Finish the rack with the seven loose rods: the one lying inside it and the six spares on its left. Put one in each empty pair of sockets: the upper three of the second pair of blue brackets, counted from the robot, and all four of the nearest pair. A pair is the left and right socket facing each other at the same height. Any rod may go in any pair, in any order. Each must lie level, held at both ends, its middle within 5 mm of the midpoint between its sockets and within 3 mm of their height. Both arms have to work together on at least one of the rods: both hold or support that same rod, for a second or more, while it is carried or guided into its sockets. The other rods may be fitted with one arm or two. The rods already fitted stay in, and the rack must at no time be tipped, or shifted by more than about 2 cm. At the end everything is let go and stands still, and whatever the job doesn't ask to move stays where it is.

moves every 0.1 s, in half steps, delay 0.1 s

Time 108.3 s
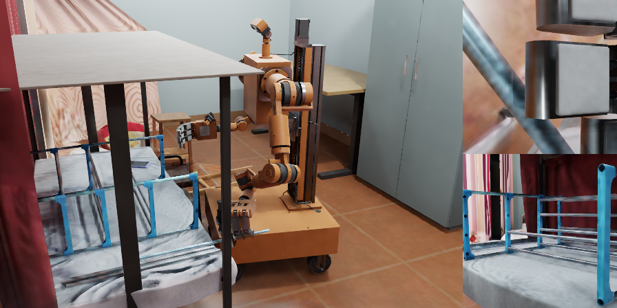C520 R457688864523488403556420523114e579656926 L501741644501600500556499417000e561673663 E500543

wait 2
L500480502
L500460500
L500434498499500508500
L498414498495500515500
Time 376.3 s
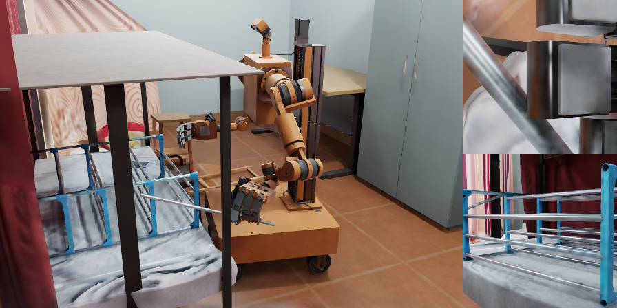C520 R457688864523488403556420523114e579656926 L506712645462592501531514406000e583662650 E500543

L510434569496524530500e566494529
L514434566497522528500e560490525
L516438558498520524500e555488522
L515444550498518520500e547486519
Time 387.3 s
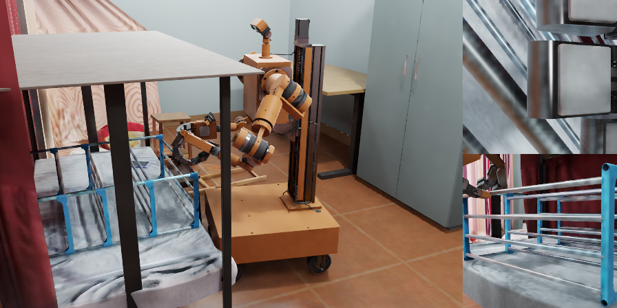C520 R457688863523488403556420523114e579656926 L447685718467593483421463451000e532640635 E500543

L494500497
L494500497500502500500
L496500499
L496500499
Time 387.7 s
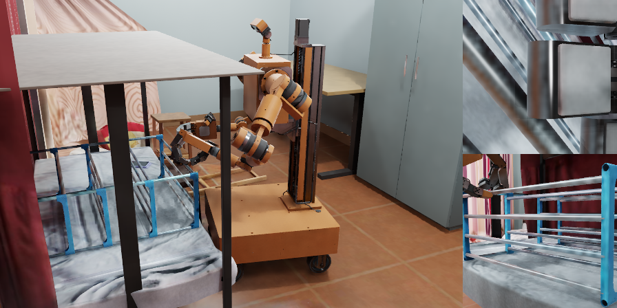C520 R457688863523488403556420523114e579656926 L446685718467593484421463451000e532639635 E500543

L494500499500502500500e488486498
L496500499e486486497
L496500497500502500500
L496500497
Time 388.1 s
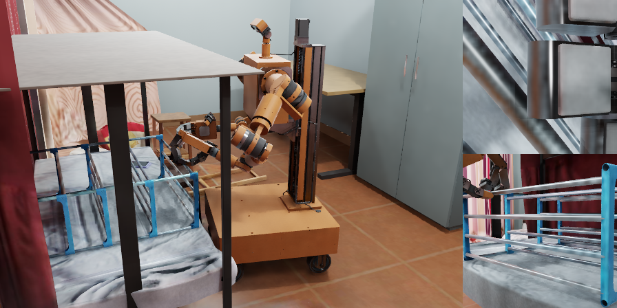C520 R457688863523488403556420523114e579656926 L446685718467593484420463452000e530637634 E500543

L494500497
hold
hold
hold
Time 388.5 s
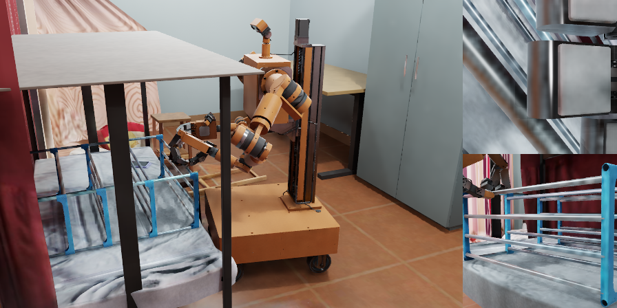C520 R457688863523488403556420523114e579656926 L445685717466593484420463453000e530637634 E500543

hold
L502500500
hold
L503500496
L503500494
L503500496
L503500496
L501500494
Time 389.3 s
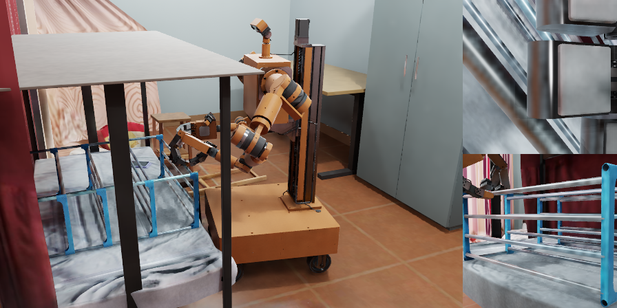C520 R457688863523488403556420523114e579656926 L445685717466593484420463453000e530636634 E500543

L501500494e490490498
L503500496e488490500
hold
hold
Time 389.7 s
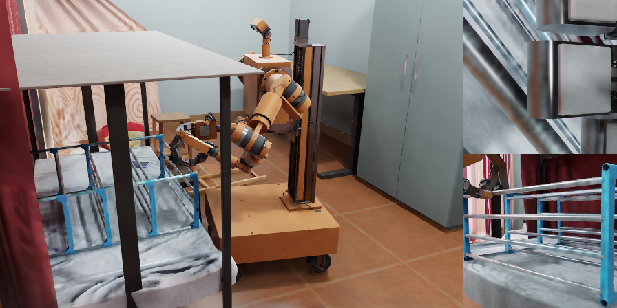C520 R457688863523488403556420523114e579656926 L446685716466593484420463453000e530635633 E500543

hold
hold
L500502502
L499502504
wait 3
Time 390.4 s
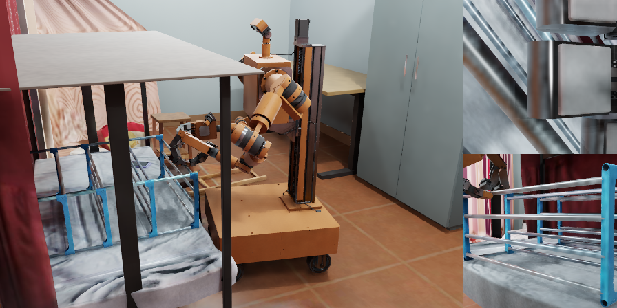C520 R457688863523488403556420523114e579656926 L446685716466593484420463453000e529635634 E500543

hold
L500500500500500500514
L500500500500500500508
hold
hold
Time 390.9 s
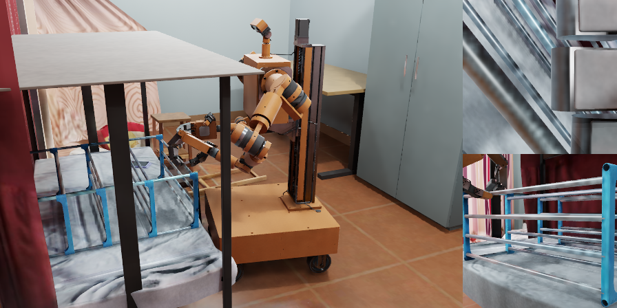C520 R457688863523488403556420523114e579656926 L446685716466593484420463453009e529635634 E500543

hold
hold
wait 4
L500502500500500500507
L500500500500500500507
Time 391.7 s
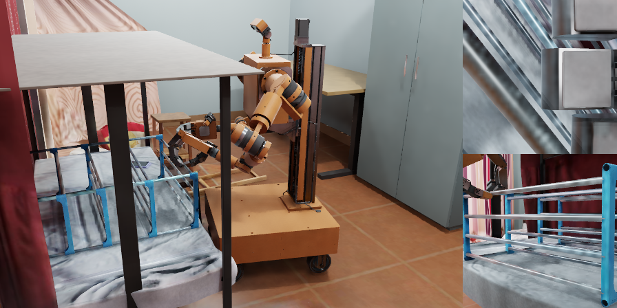C520 R457688863523488403556420523114e579656926 L446685716466593484420463453010e529635634 E500543

hold
hold
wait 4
L500502500500500500507
L500502500500500500507
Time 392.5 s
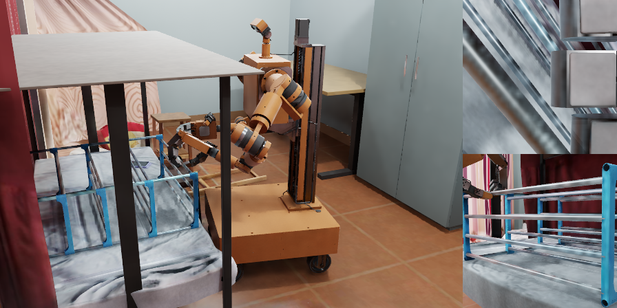C520 R457688863523488403556420523114e579656926 L445685716466593484420463453016e529635634 E500543

L500500500
hold
hold
hold
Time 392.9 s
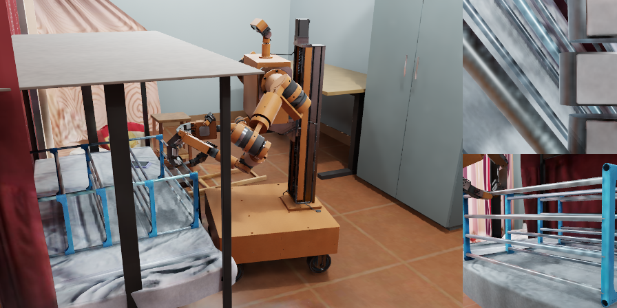C520 R457688863523488403556420523114e579656926 L445685716466593484420463453018e529635634 E500543

hold
hold
L500500500500500500507
L500500500500500500507
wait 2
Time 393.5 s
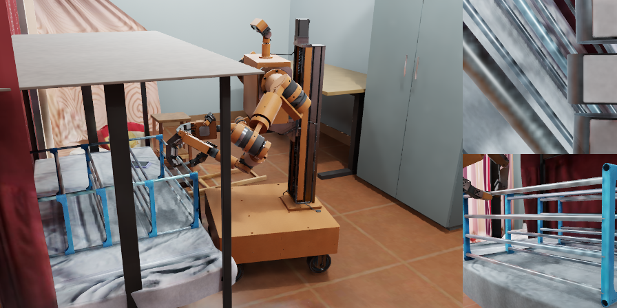C520 R457688863523488403556420523114e579656926 L445685716466593484420463453024e529635634 E500543

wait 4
L500500500500500500525
L500500500500500500525
L500500498500500500505
hold
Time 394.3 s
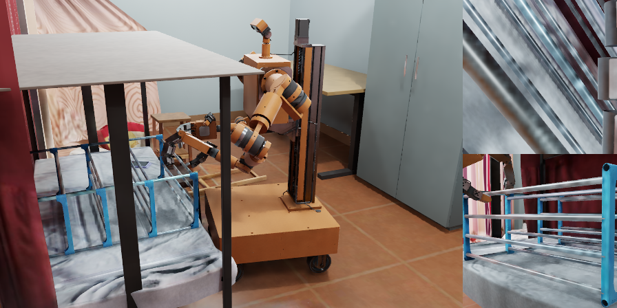C520 R457688863523488403556420523114e579656926 L446685716466593484420463453050e529635634 E500543

hold
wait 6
L502492502
L506482503
L509476506
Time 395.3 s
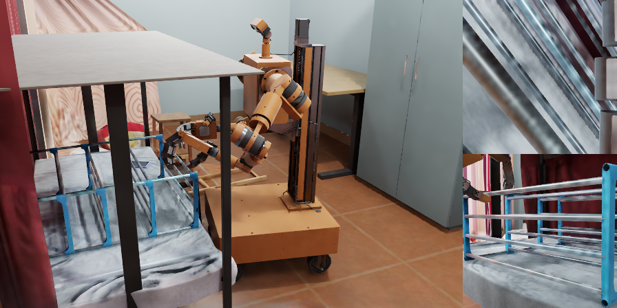C520 R457688863523488403556420523114e579656926 L446684716466593484420463453049e529635633 E500543

L509474504
L513468505
L517460507
L505464525500500500516e479486504
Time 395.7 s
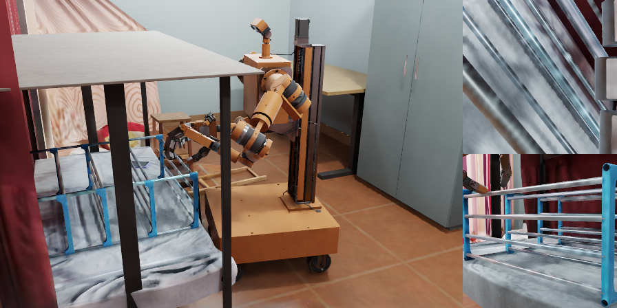C520 R457688863523488403556420523114e579656926 L449678717466593484420463453049e529632632 E500543

L494472542500500500516e462498519
L494484531502502500540
L497492518502502498540
L496496509500500500523
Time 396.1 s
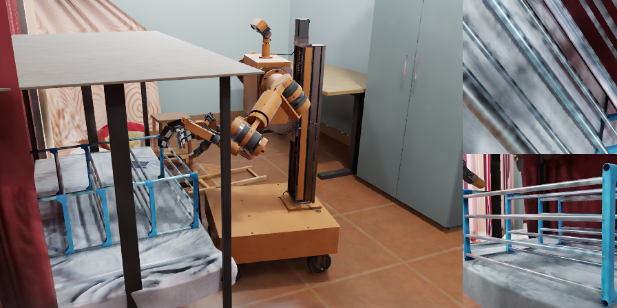C520 R457688863523488403556420523114e579656926 L449673723466593485420463453098e525631634 E500543

L499498508500500500512
L498498510e480494508
L497498507e478492510
L497496507
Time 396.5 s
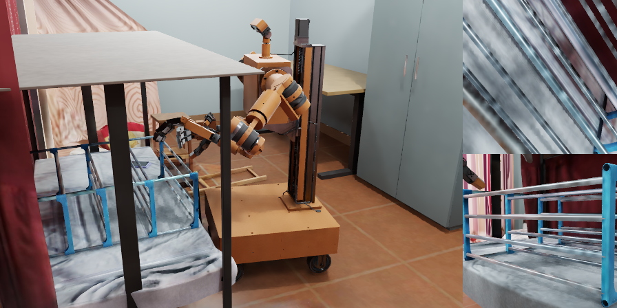C520 R457688863523488403556420523114e579656926 L448672725467593485419464453115e523631635 E500543

L499498506
L499500506
L499500504
L499498504
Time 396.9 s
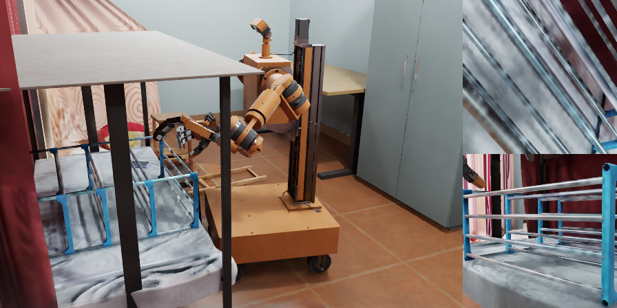C520 R457688863523488403556420523114e579656926 L448672726467593485419463453115e521631636 E500543

L499498504
L499498504
L497500504e484496507
L497500504e484496509
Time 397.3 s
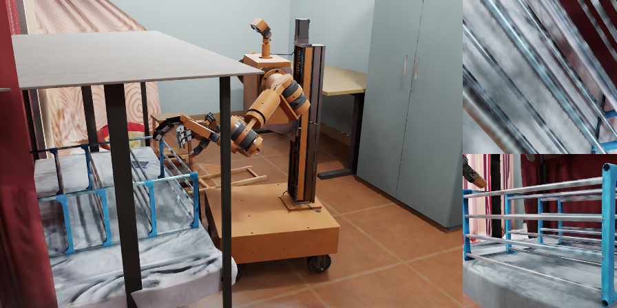C520 R457688863523488403556420523114e579656926 L447671727467593485420463453115e521631637 E500543

L499496506
L499498506
L499500506
L499500504
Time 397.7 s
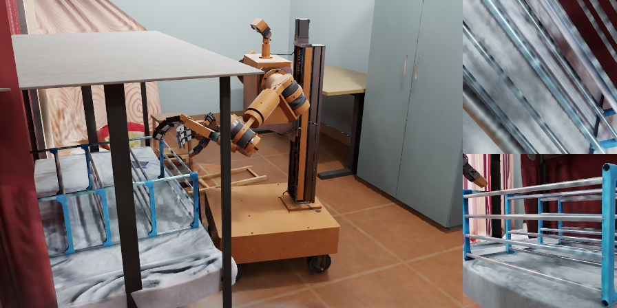C520 R457688863523488403556420523114e579656926 L447671728467593485419463453115e519631638 E500543

hold
hold
hold
hold
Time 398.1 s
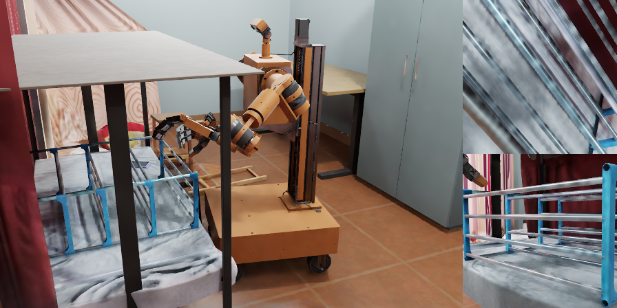C520 R457688863523488403556420523114e579656926 L447671729467593485419463453115e519631638 E500543

hold
hold
hold
hold
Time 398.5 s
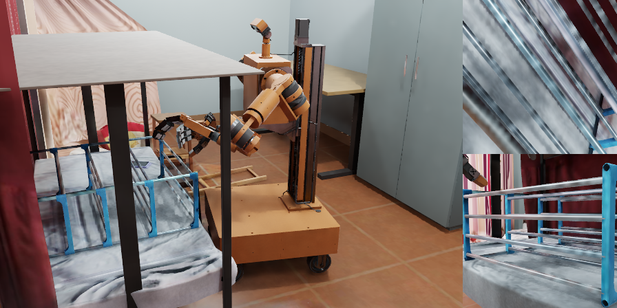C520 R457688863523488403556420523114e579656926 L447671729467593485419463453115e519631638 E500543

hold
hold
hold
hold
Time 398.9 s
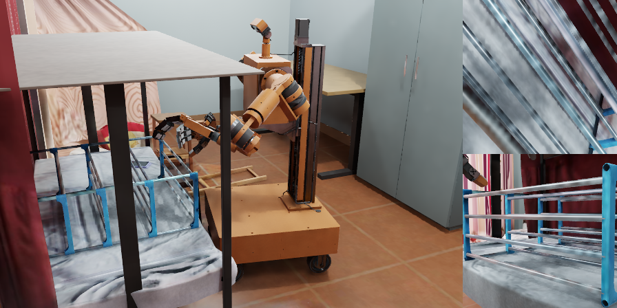C520 R457688863523488403556420523114e579656926 L447671729467593485419463453115e519631638 E500543

done
